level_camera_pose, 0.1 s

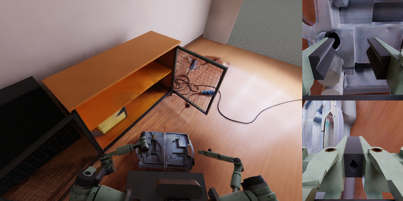R 460 1362 545, -64 61 47, 67 74 -4, 0. L -82 1349 511, -1 100 0, 100 1 -7, 42. Camera 1455, -1 74 67, 100 1 0
R615840386436561547567574496000 L480837378499600500600501493042

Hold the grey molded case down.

L478837378499600500600501493042
